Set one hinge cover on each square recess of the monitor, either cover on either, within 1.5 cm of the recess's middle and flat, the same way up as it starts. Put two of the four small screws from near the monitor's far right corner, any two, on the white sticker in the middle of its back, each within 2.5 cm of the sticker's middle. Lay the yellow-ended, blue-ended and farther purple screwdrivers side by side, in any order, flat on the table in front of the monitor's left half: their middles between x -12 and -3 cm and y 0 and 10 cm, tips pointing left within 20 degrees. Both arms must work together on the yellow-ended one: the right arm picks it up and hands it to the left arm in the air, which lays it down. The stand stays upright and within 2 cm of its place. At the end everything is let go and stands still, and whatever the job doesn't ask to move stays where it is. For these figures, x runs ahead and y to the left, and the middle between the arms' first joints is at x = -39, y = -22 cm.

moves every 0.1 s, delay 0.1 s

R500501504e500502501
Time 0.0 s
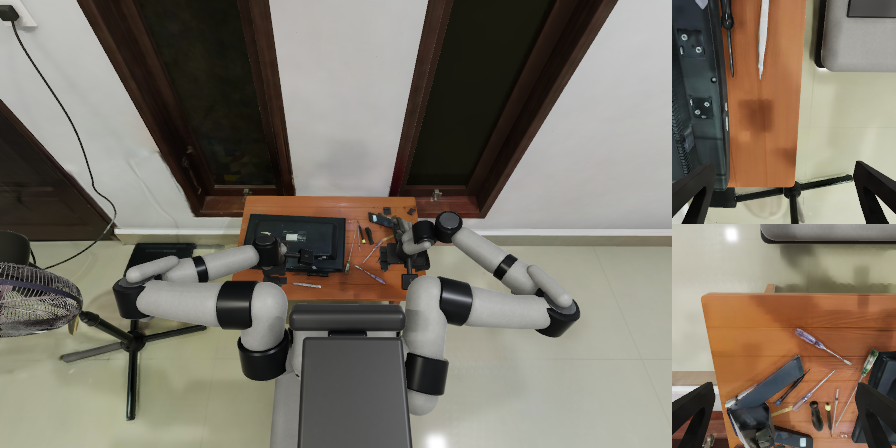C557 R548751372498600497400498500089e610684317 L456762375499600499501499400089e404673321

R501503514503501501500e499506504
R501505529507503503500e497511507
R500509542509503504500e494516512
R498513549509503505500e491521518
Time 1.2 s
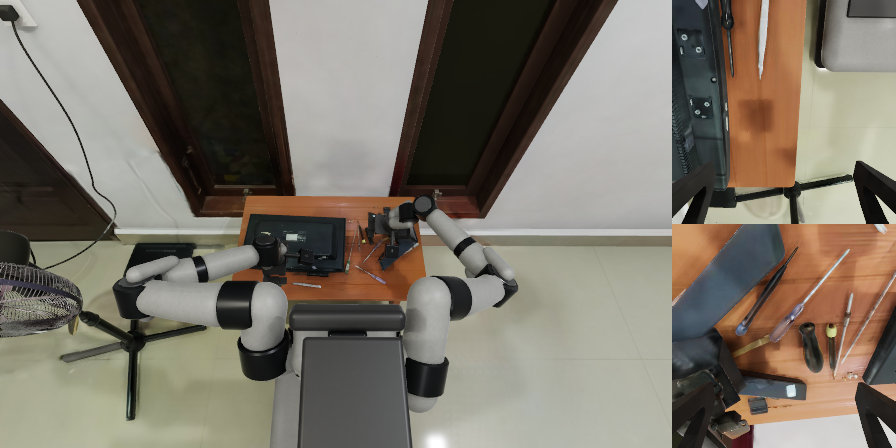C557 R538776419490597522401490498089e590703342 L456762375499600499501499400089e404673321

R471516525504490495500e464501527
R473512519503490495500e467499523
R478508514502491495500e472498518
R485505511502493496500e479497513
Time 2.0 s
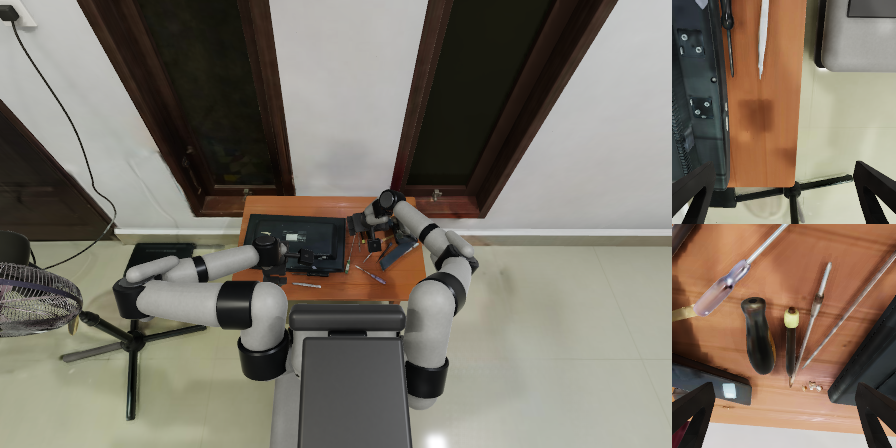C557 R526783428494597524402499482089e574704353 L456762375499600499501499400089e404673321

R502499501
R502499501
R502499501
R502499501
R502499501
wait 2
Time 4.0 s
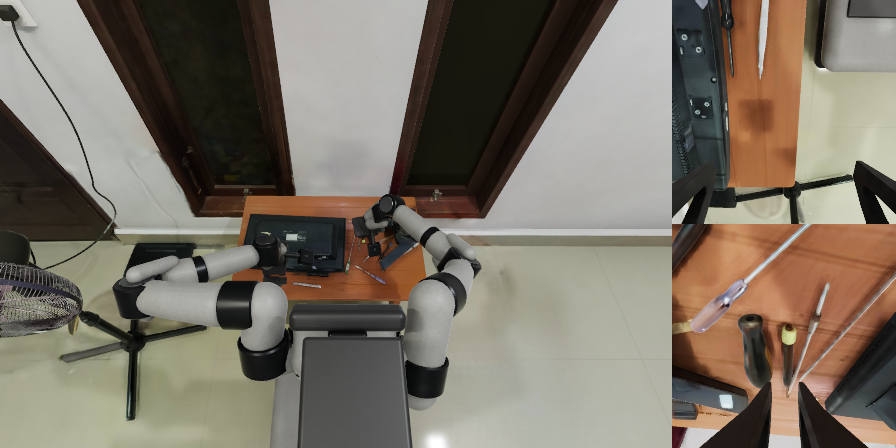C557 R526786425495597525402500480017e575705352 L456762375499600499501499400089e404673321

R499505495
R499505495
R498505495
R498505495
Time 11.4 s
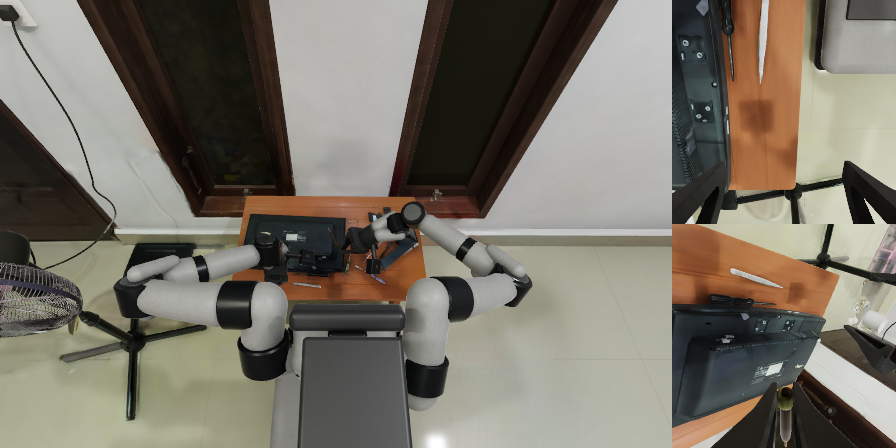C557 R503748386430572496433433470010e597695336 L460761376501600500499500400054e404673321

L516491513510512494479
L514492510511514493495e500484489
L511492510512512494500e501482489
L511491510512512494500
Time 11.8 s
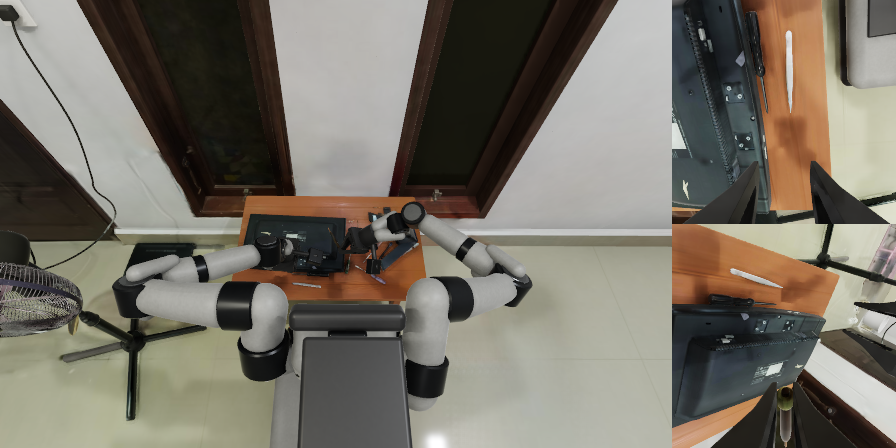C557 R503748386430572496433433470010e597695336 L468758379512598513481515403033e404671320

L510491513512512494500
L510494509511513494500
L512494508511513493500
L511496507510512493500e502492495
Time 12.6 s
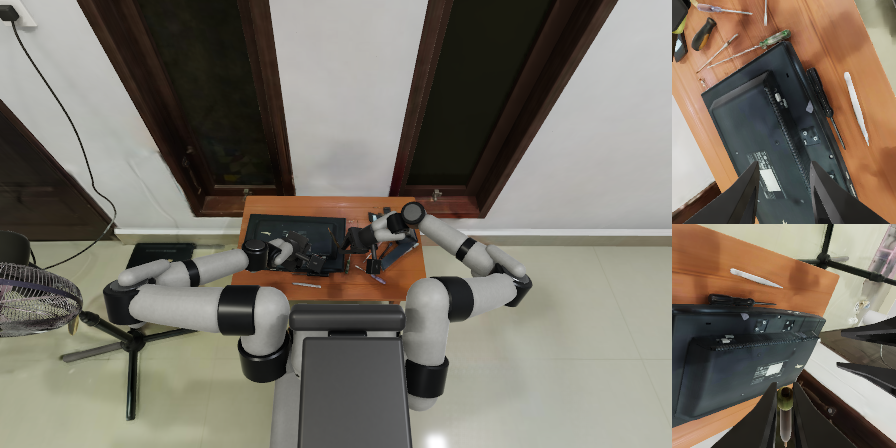C557 R503748386430572496433433470010e597695336 L479751387540585534455551427033e404667316

L514494509511513493500
L515494508511513493500
L515494508511513493500
L516494508511514493500
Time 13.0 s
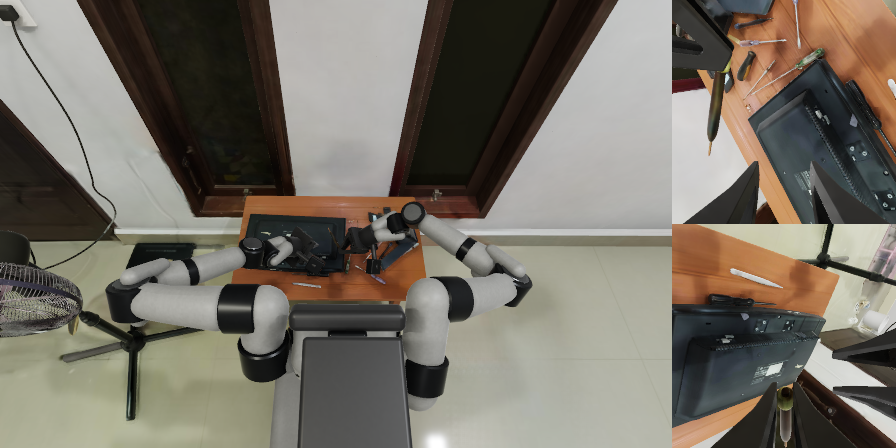C557 R503748386430572496433433470010e597695336 L485748390555574538448566445033e404669318

L516495507511514493500
L515495506510512493500
L513496505508510494500
L511497504507509495500e504504510
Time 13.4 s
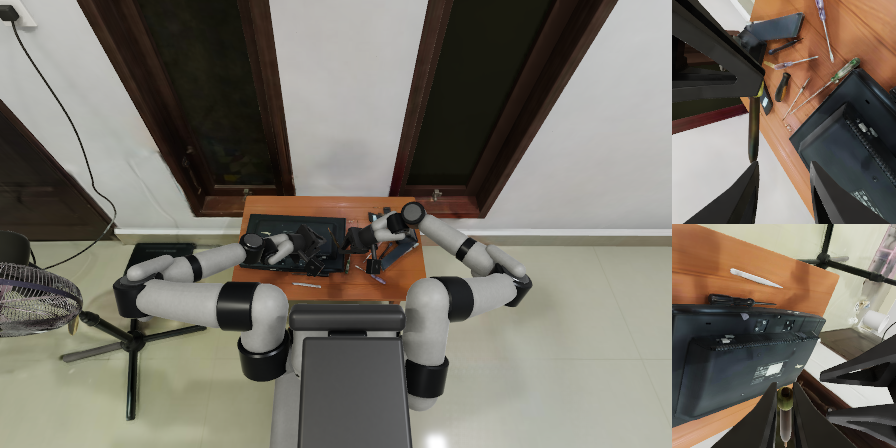C557 R503748386430572496433433470010e597695336 L491746393568563537447577465033e404672321

L509497503505506497500
L507497502503504499500
L507496503502503499500
L506497503502502499500
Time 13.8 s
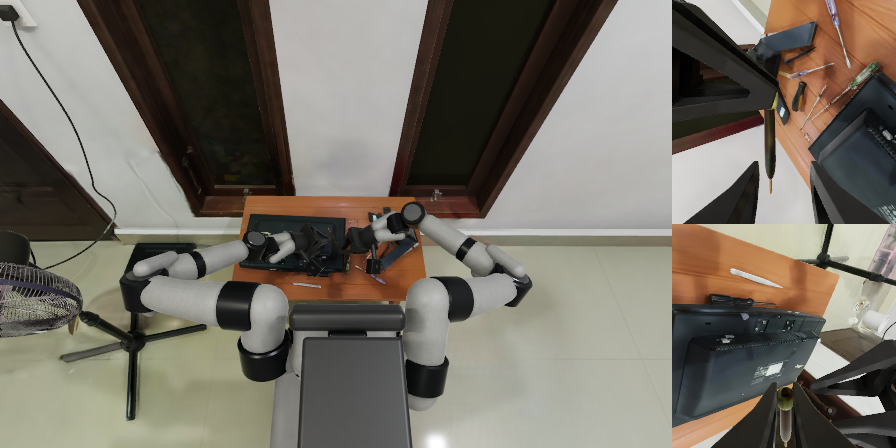C557 R503748386430572496433433470010e597695336 L494746393572560535447580471033e405673324

L505496503503502498500
L505497503502503498500
L504498503
L502499502
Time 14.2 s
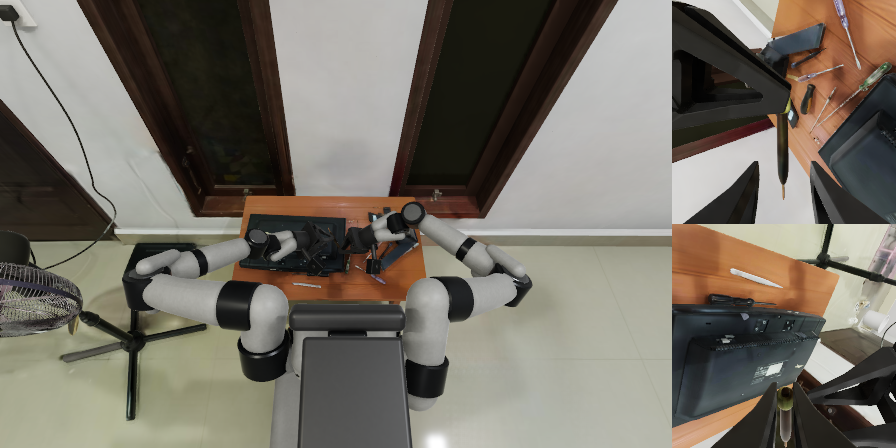C557 R503748386430572496433433470010e597695336 L496744395574558535448582475033e406674325

hold
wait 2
L504504502
L507506503
L508507503
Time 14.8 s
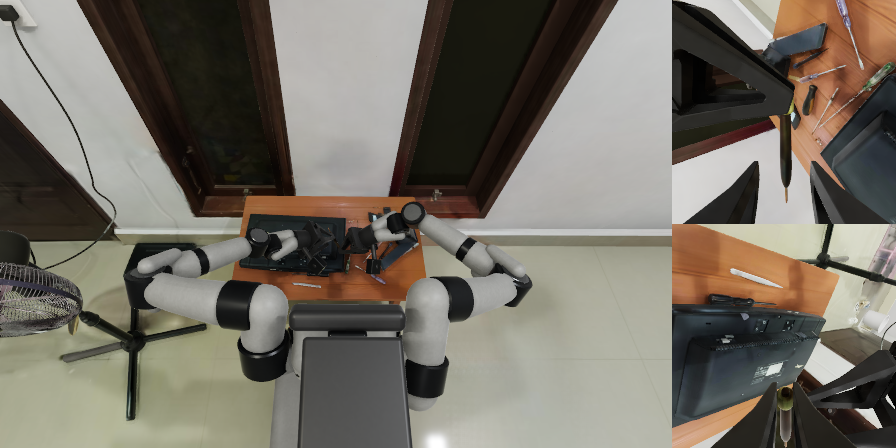C557 R503748386430572496433433470010e597695336 L498745395575557534448582475033e406675327

L505506503
L503505504
L503504504
L503504504
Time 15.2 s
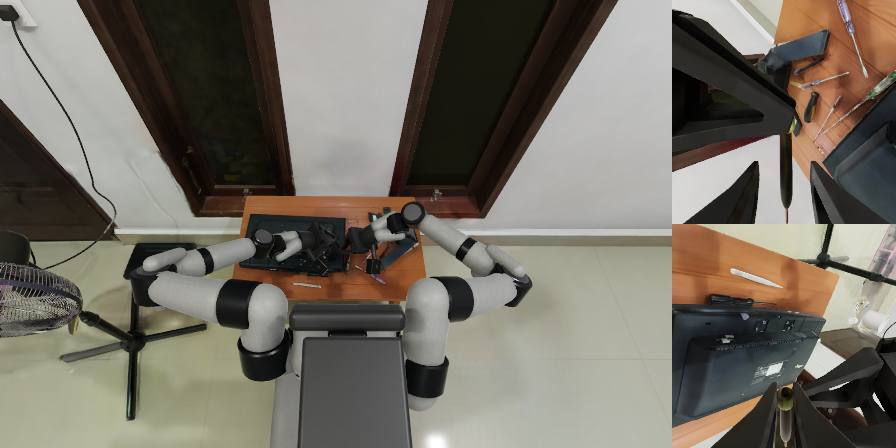C557 R503748386430572496433433470010e597695336 L500747395575557533449582476033e407677329

L502505504
L502504503
L502504504
L501502503501499501495
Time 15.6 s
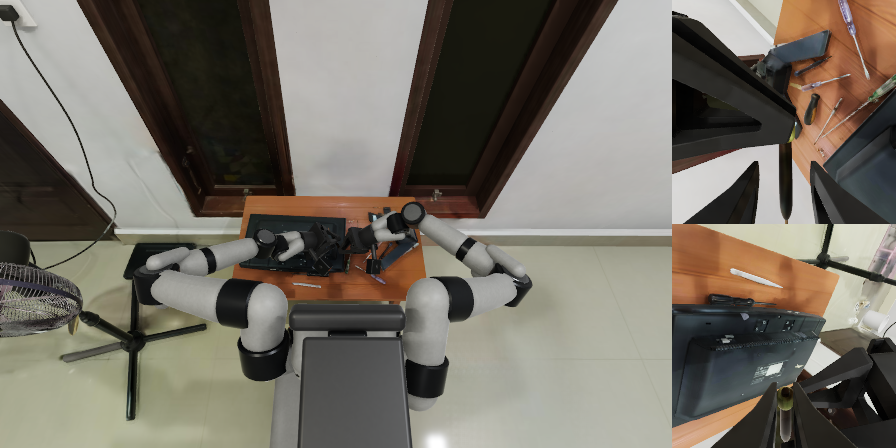C557 R503748386430572496433433470010e597695336 L502748396575557533449582476033e408679330

L499502503501499501495
L499501501501499501492
L499501501500500500492
L499501501500500500492
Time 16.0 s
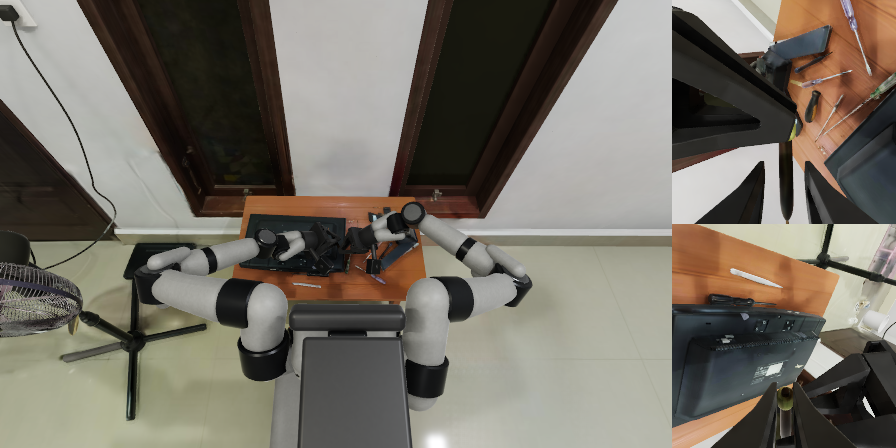C557 R503748386430572496433433470010e597695336 L501748397575557534448582476021e408679330

L500501500500500500492
L500500500500500500492
L500500500500500500494
L500500500500500500495
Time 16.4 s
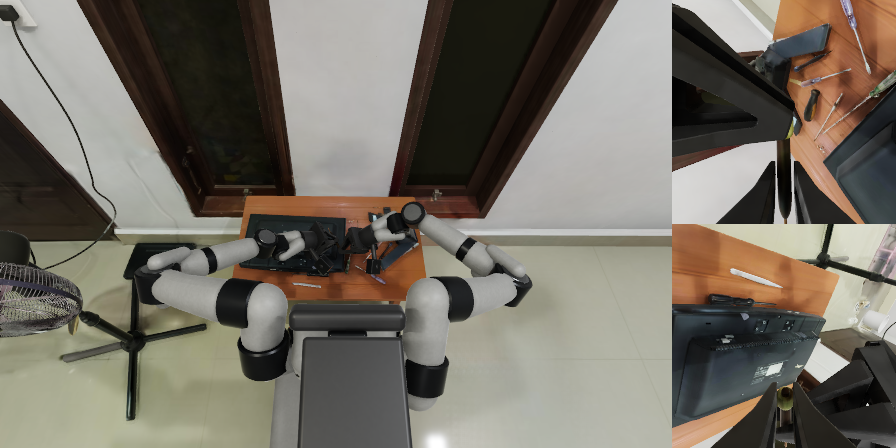C557 R503748386430572496433433470010e597695336 L501748397574557535448582476009e408679330

L500500500500500500495
L500500500500500500495
L500500500500500500495
L500500500500500500495
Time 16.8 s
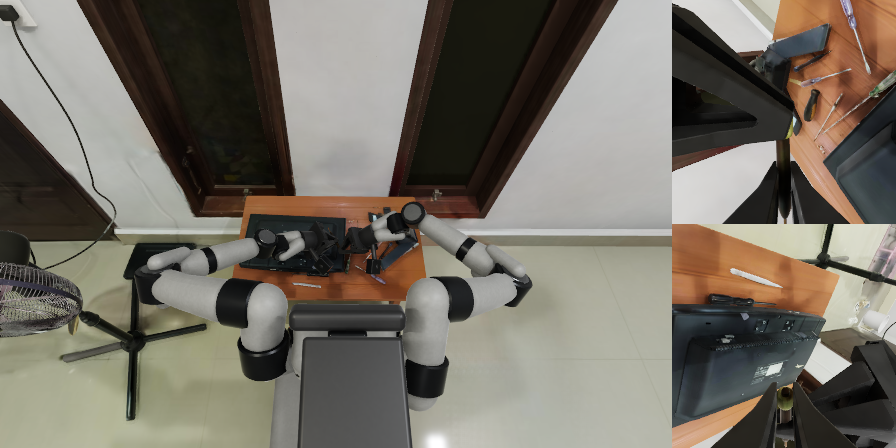C557 R503748386430572496433433470010e597695336 L501749397574557535448582476007e408679330

L500500500500500500506
hold
hold
hold
R500499500500500500514
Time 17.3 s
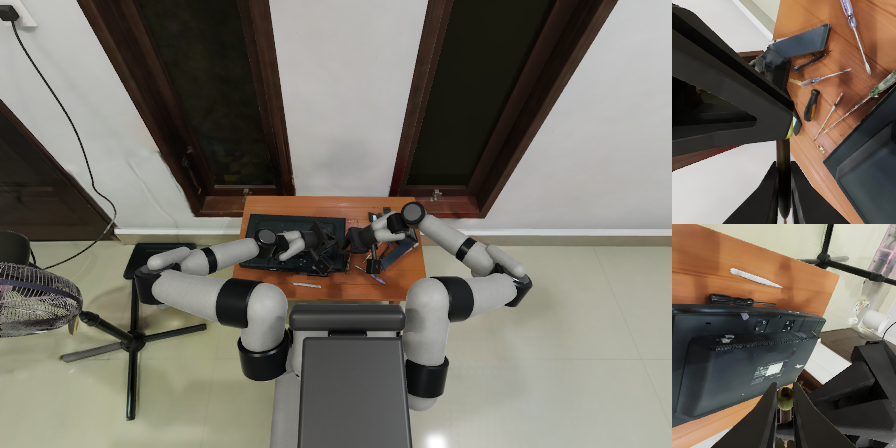C557 R503748386430572496433433470010e597695336 L501749397574557535448582476007e408679330

R500500500500500500512
R500500500500500500508
hold
hold
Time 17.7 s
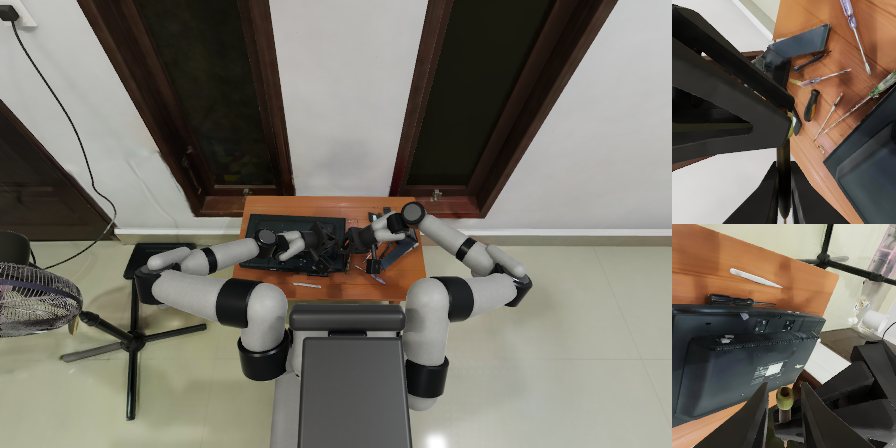C557 R503748386430572496433433470021e597694336 L501749397574557535448582476007e408679330

hold
R506494500
R512487501
R520480502
R524473502
R515482500
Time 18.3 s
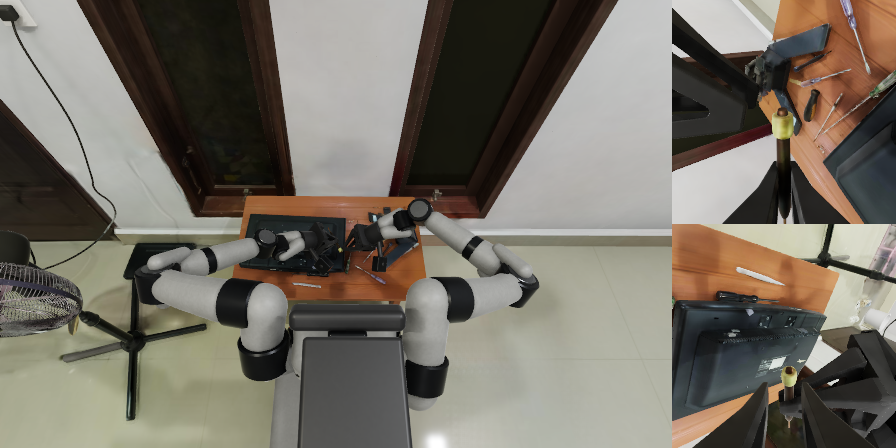C557 R510742387431572496432433470021e599691334 L501749397574557535448582476007e408679330

R505493499
R499498497
R498498497
R498498497
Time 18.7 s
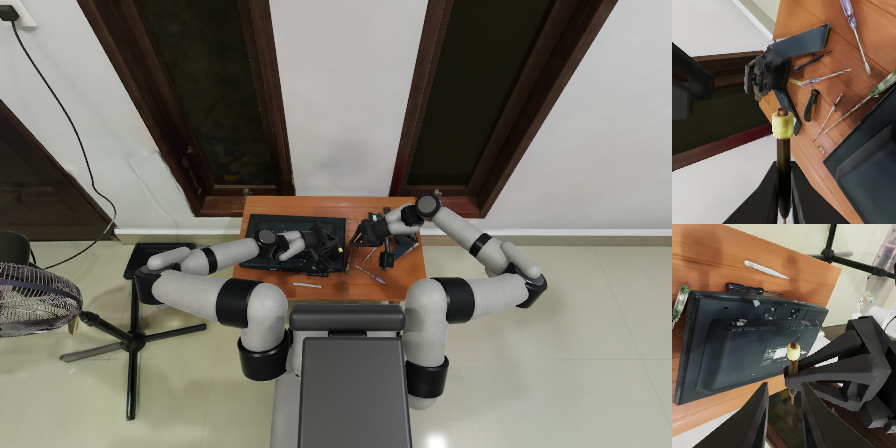C557 R512740388431573498431434470021e600687333 L501749397574557535448582476007e408679330

R498498497
R499498497
R499499497
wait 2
L489506498499498501500
L478512496498497502500
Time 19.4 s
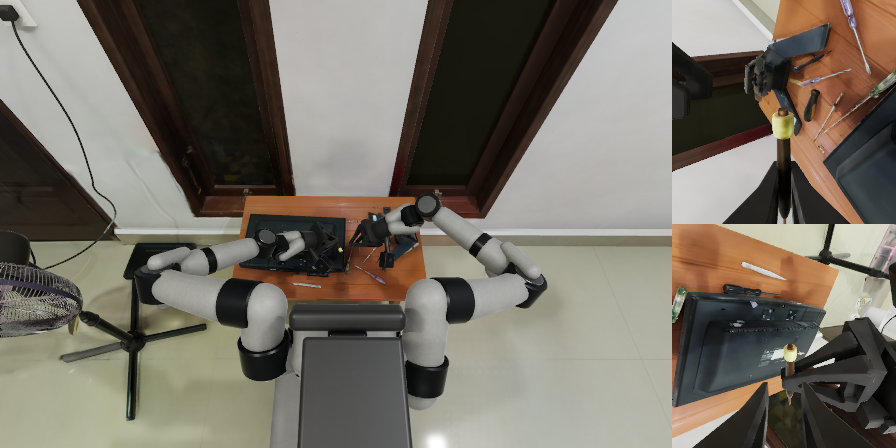C557 R512740388431572497432433470021e600687333 L501749397574557535448582476007e407679329

L469515494493492504500
L468518491489488506500
L467517490488486508500
L469513490489486507500
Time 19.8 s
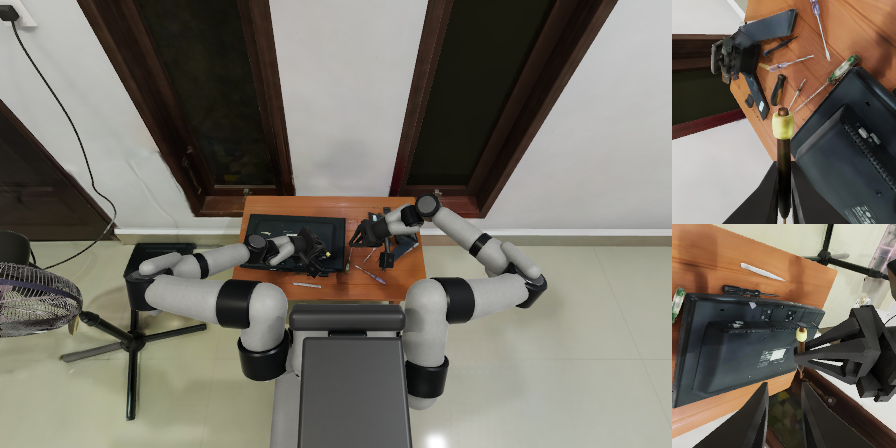C557 R512740387431572497432433470021e600687333 L488756394565567537447574459007e405676324

L468511492489486507500
L467513492489485508500
L468513491489486508500
L469514490488486507500
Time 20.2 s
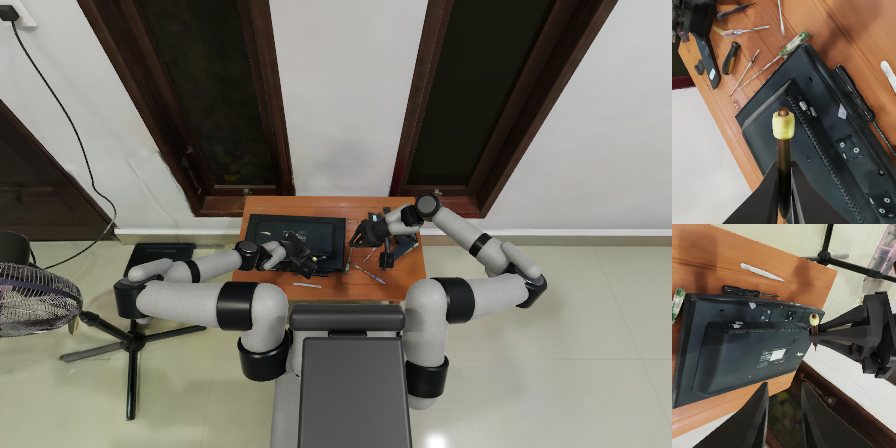C557 R512740387431572497432433470021e600687333 L476761391550578537450561438007e404672319

L469515491488486507500
L470515490489486507500
L471517490489486507500
L471518491488486507500
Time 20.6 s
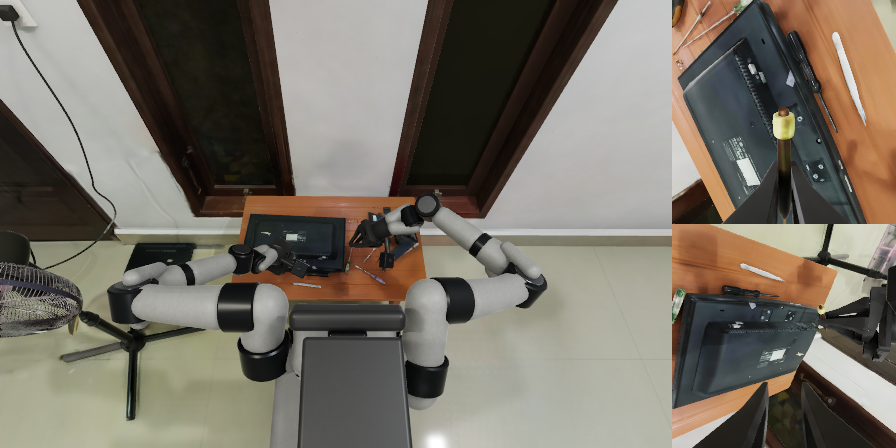C557 R512740387431572496432433470021e600687333 L463767388535588532459545421007e403670317

L472521492488486508500
L473523493488486508500
L475525494488486507500
L478527494488486506500
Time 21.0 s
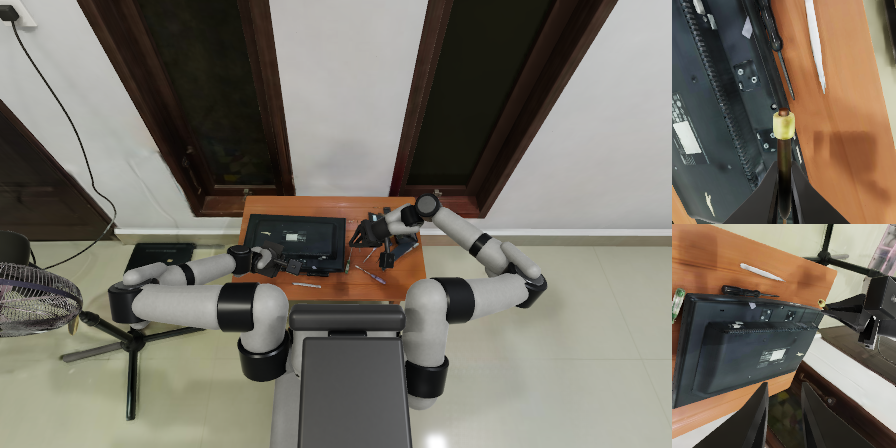C557 R512740387431572496432433470021e600687333 L452774386520595523471528408007e404671318

L479528496488486507500
L480528499488487507500
L483528499488487506500
L484529499488486507500
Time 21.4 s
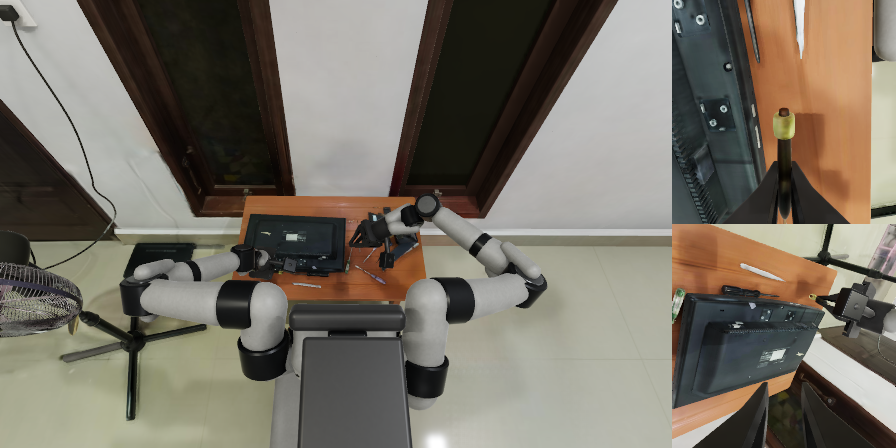C557 R512740387431572496432433470021e600687333 L443785386507599510488511401007e405677324

L487528499490489505500
L491526499493493503500
L495518498496496502500
L499511497498498501500
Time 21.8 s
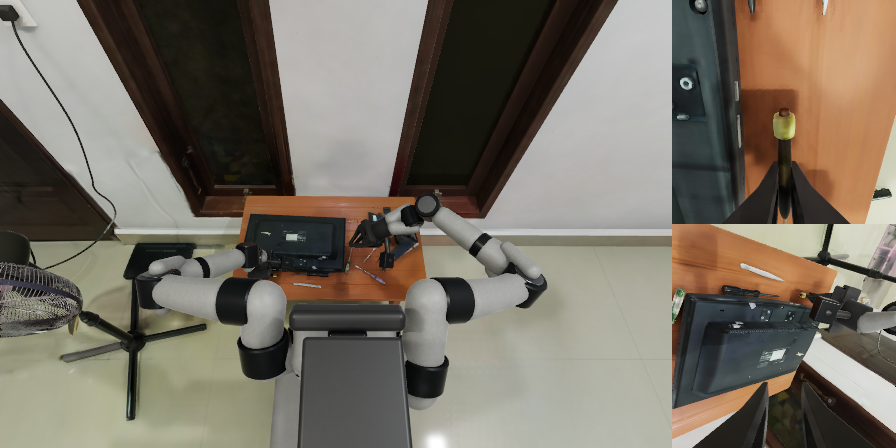C557 R512740387431572496432433470021e600687333 L438795387500600501499501400007e407684329

L502506498
L499505499
L499504499499499500514
L499502500499499500510
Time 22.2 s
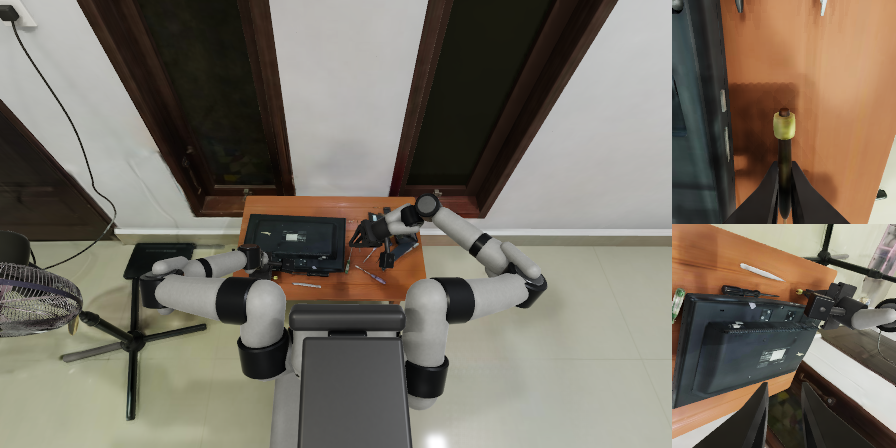C557 R512740387431572496432433470021e600687333 L439796386500600500499500400011e407685330

L500501500500500500505
hold
hold
L500501498
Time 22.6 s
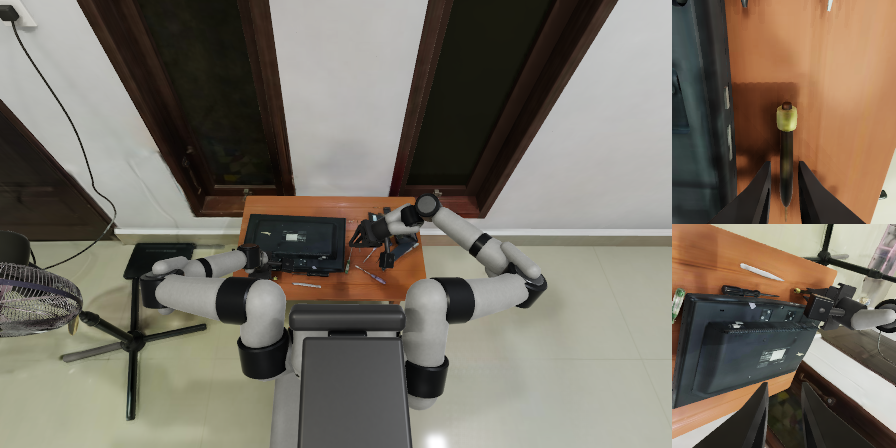C557 R512740387431572496432433470021e600687333 L438796387500600501499501400017e407684329

L496490498
L493480498
L480466497
L471459495
L461457493
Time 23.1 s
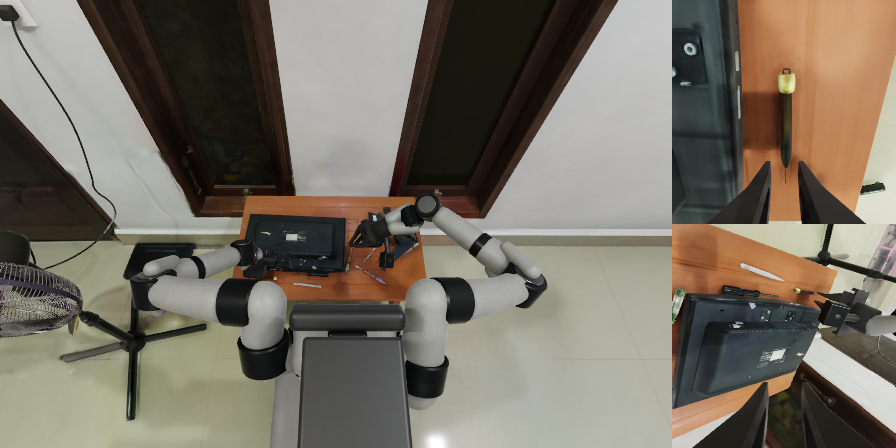C557 R512740387431572496432433470021e600687333 L432785386500600501499501400017e405677324

L458457492
L458458491
L458459492
L457460492
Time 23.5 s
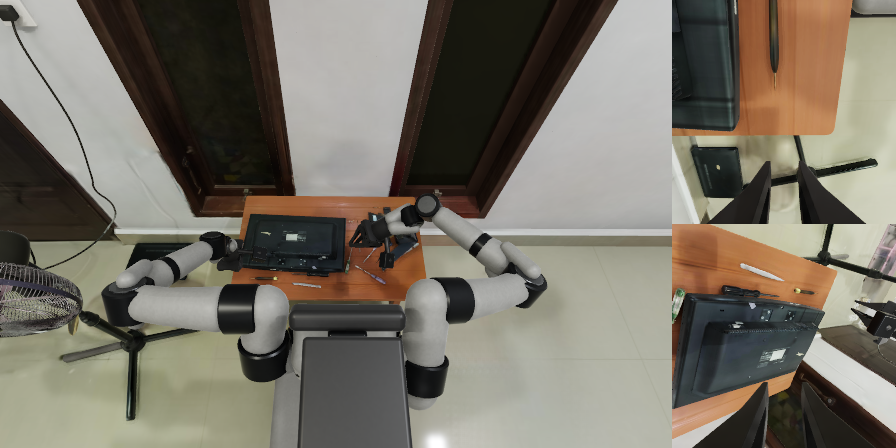C557 R512740387431572496432433470021e600687333 L416769383500600500499500400017e403665312

L456459495
L453460494
L453462493
L457464493
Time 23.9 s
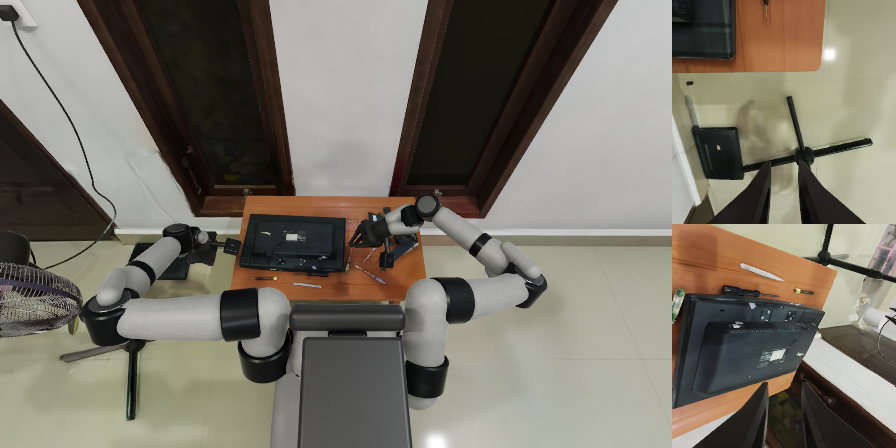C557 R512740387431572496432433470021e600687333 L399753381500600500498500400017e403657303

L459466493
L476480495
L491493498
L502500499
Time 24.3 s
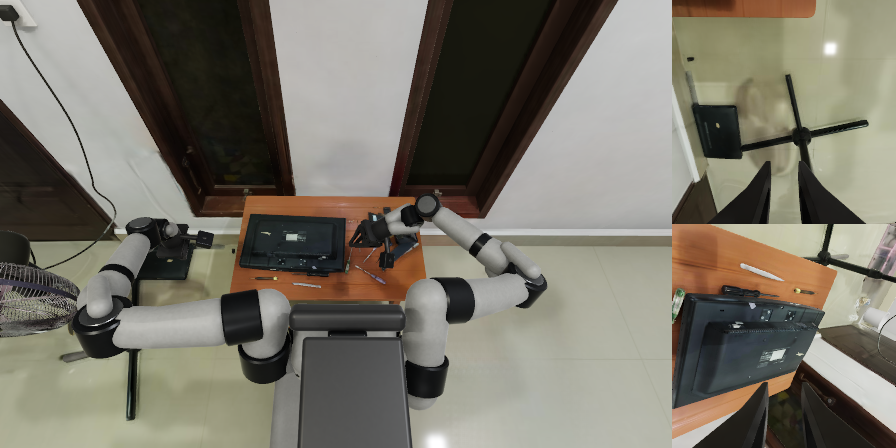C557 R512740387431572496432433470021e600687333 L387744380499600501501501400017e404654299

L504501499
L504501499
L504501499
L504501499
L503501499
L502501499
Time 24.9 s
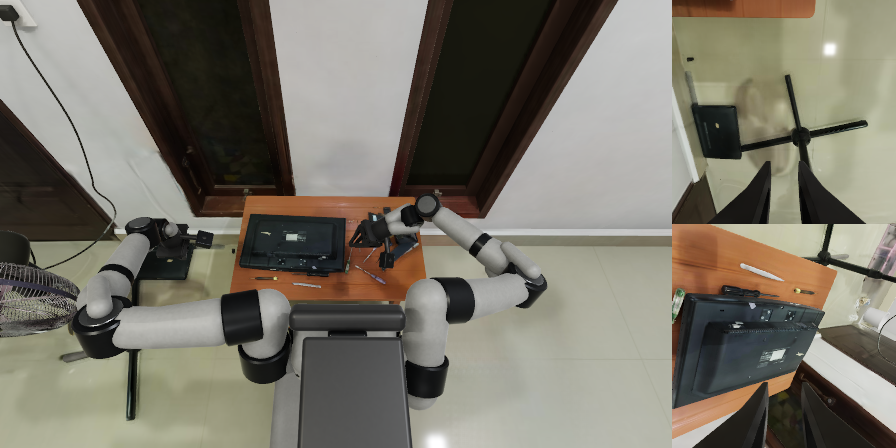C557 R512740387431572496432433470021e600687333 L388744380499600501500501400017e404654299

hold
hold
R499502506501501500500e499503502
R497505523504505499500e495508506
R494510547507512497500e490516512
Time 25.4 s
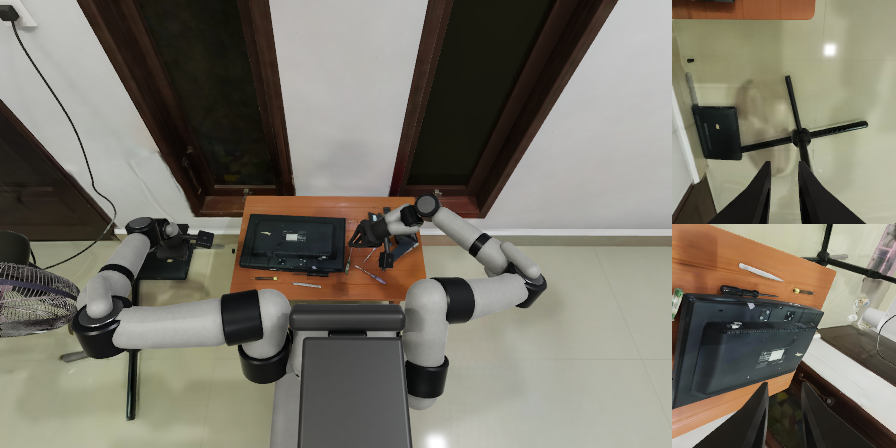C557 R510740389430571497433432470021e599689335 L388744380499600501500501400017e404654299

R497516572511521495500e485523517
R497517585511526495500e480528520
R500520592508531495500e473533522
R506521594505536495500e467536523
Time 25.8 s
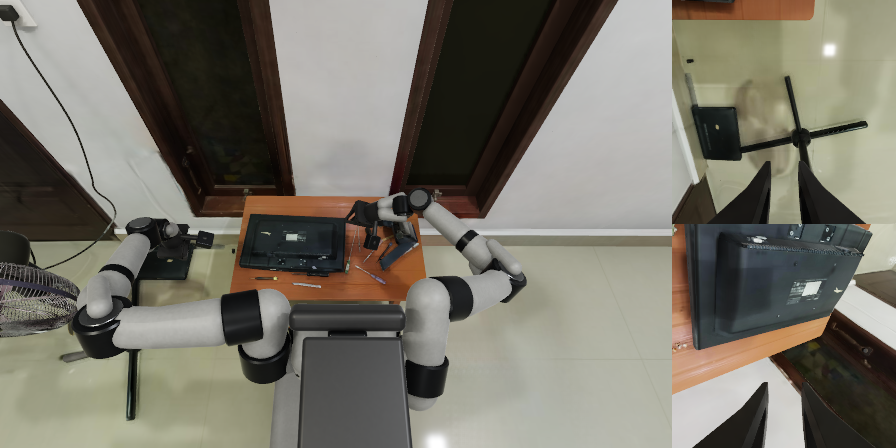C557 R510746422441574531420441487021e591699342 L388744380499600501500501400017e404654299

R511526588501539496500e462536522
R516534576495541496500e457535520
R519543558489542497500e453534517
R517549537484541499500e451530514
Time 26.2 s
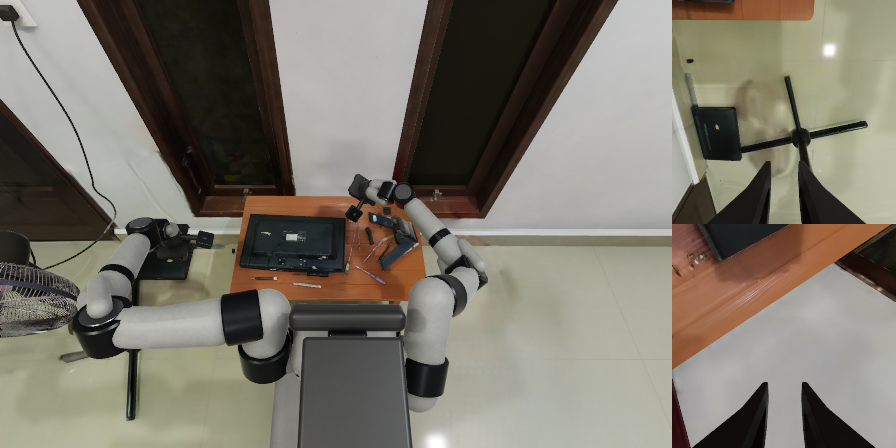C557 R517758454472579554423447537021e575712350 L388744380499600501500501400017e404654299

R511557515478538500500e451525511
R504560495475534501500e452520508
R494557480474530502500e455516505
R488551470474524502500e460511503
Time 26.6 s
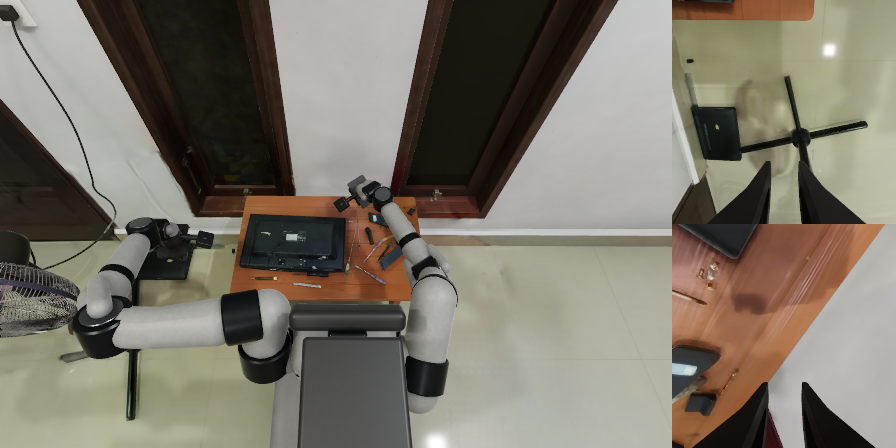C557 R521780455494594534454467583021e558720354 L388744380499600501500501400017e404654299

R485541467477519502500e467507502
R486529472482514501500e476504501
R491518481489508501500e485502500
R498509491495504500500e495501500
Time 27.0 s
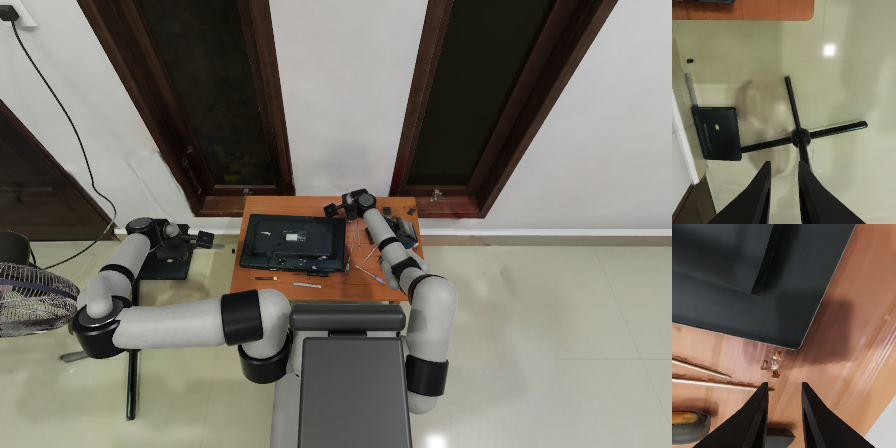C557 R514792446496599512472487595021e547723354 L388744380499600501500501400017e404654299

R502504496497502499500
R504504496498502499500
R504503497
R503501498
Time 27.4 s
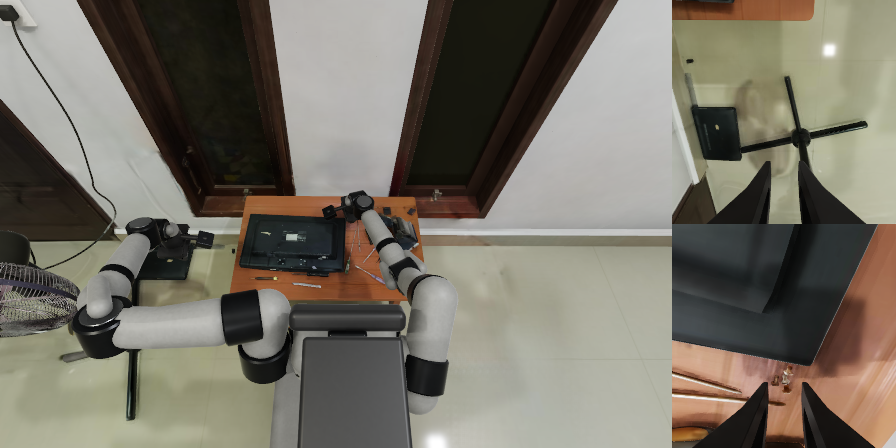C557 R514793445496599511473488596021e546723354 L388744379499600501500501400017e404654299

R503502498
R503501498
R503501498
R503502498
R502501498
R503502498
R503502498
R503502497
R503502498
R503502498
R503502498
R503502498
R503502498
R503502498
R503502498
R503502497
R502502498
hold
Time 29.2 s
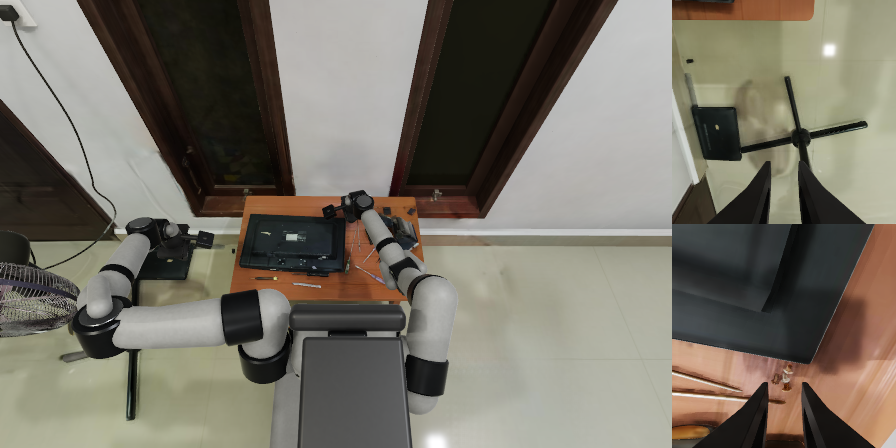C557 R515793445496599510474489596021e546723354 L388744379499600501500501400017e404654299

hold
R502503499
R502504500499501500500
R501505500500502500500
R501503501
R499501503
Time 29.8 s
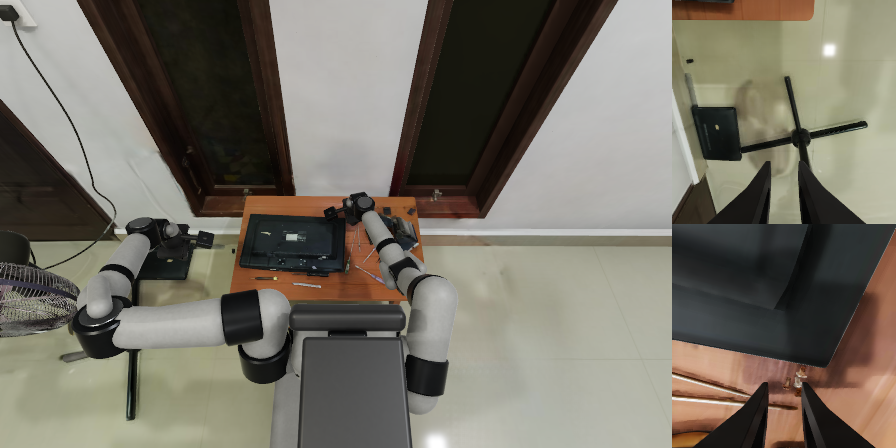C557 R516795443497600508476492597021e546723355 L388744379499600501500501400017e404654299

R498502503502501500500
R498504502501502500500
R500503502
R500502503
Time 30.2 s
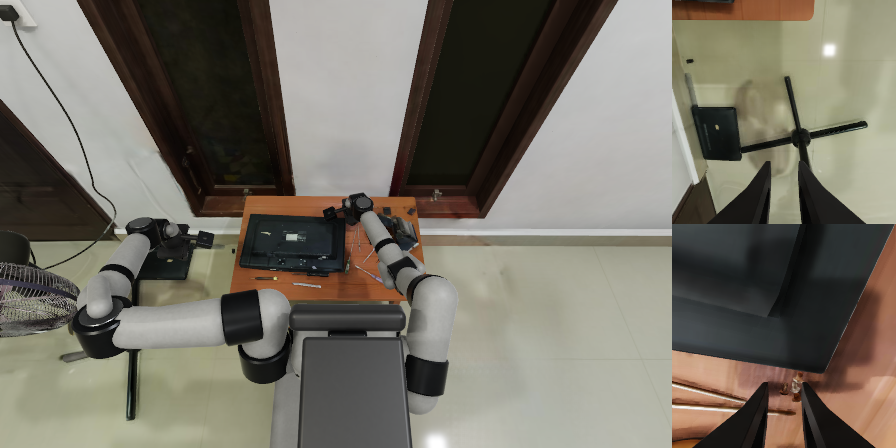C557 R516796444497600509477491597021e545723355 L388744379499600501500501400017e404654299

R500503502
R500504502
R500503502
R500502502
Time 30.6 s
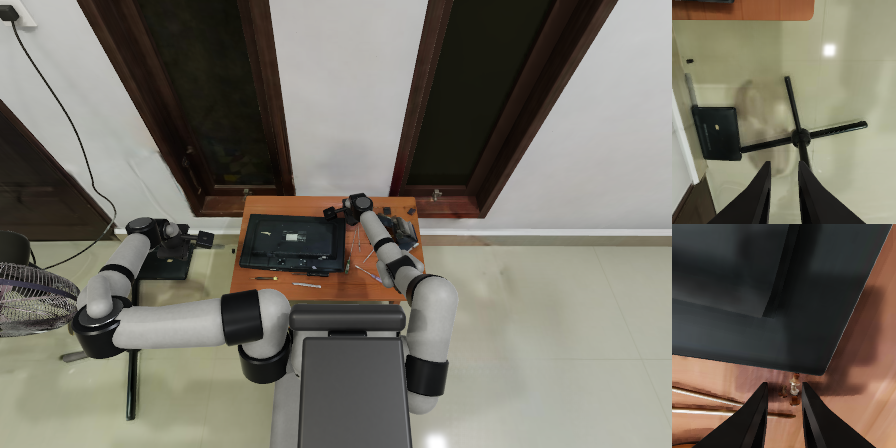C557 R516797444498600509478491597021e544722355 L388744379499600501500501400017e404654299

R500502501
R500502501
R500502501
R500503501
R500502501
R500502500
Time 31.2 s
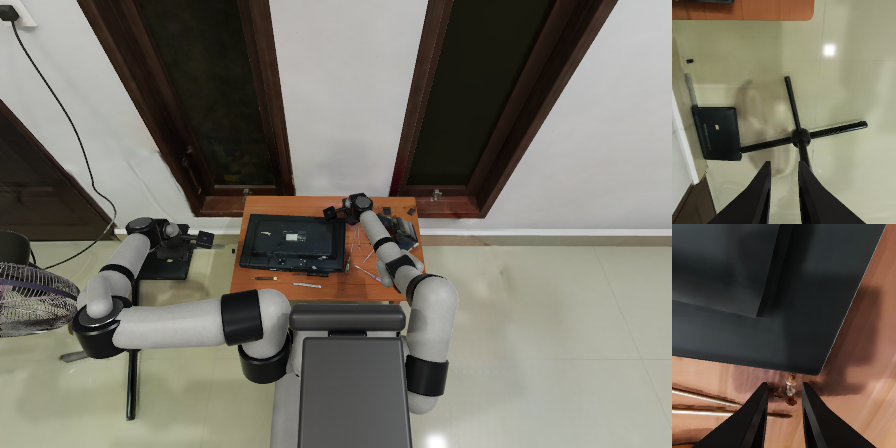C557 R516797445498600509478490597021e544722355 L388744379499600501500501400017e404654299

R500502500
R500502500
R500502499
R500502499500500500495
R499502500501500500495
R499502500501500500495
R499502500500500500495
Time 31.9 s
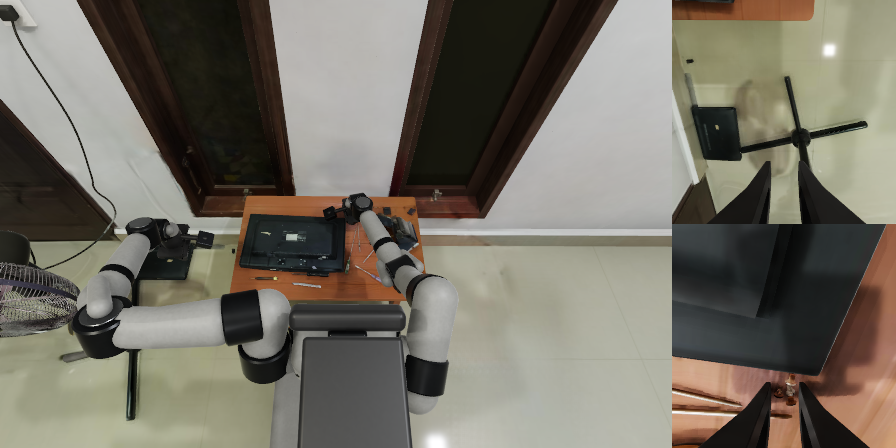C557 R516797445497600510478490597017e543722356 L388744379499600501500501400017e404654299

R499502500500500500495
R500502499500500500495
R500501499500500500495
R500501499500500500495
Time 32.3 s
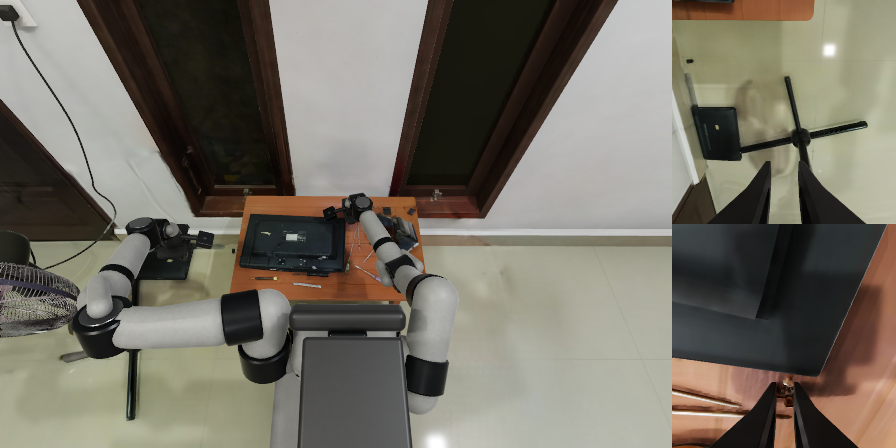C557 R516797445498600509478490597010e543722356 L388744379499600501500501400017e404654299

R499500499500500501495
R499501499500500501495
R498500499500499500495
R499500499500500500507
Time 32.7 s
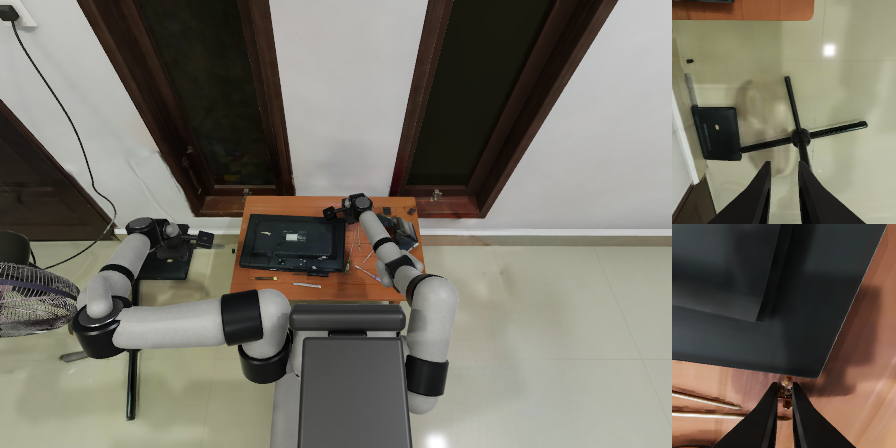C557 R515797445497600510478490597009e543722355 L388744379500600501500501400017e404654299

hold
hold
hold
hold
